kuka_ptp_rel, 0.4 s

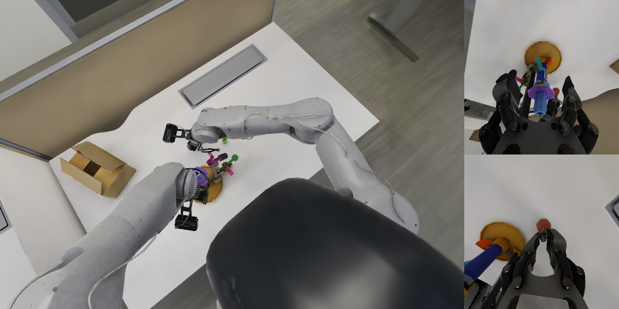R joints 0 -69 -14 -69 -2 7 48, 555 -46 120, 32 27 -91, 70 -72 3, 14. L joints -46 -84 53 -103 126 -8 40, 356 63 196, -2 -4 -100, 70 71 -4, 82. Camera 189 17 1007, 24 -18 -95, -61 -79 0

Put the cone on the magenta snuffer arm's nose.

R: PTP_REL {A1 -0.55, A2 12.68, A3 2.38, A4 -12.87, A5 -10.46, A6 -6.06, A7 -11.67}
R: GRIP(0.0)
L: PTP_REL {A1 -1.32, A2 8.77, A3 -0.55, A4 5.36, A5 -8.20, A6 4.92, A7 8.47}
L: GRIP(77.0)
